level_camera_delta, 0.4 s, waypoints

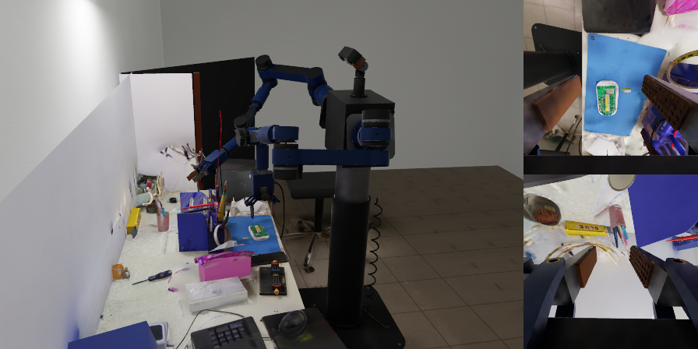R -305 730 1953, -69 44 -58, 58 -15 -80, 44. L 3 788 1684, 0 100 -1, -96 0 -28, 73. Camera 918, 0 34 94, 100 0 0

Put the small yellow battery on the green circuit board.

done
